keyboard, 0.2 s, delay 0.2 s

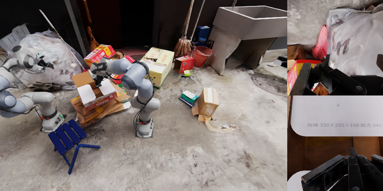R -474 879 973, -45 88 -17, -53 -11 84, 0. L -962 754 1120, 3 86 51, -100 2 3, 88. Camera 1163, 1 71 70, 100 -2 0

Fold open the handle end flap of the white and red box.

R> a12 f19 s8
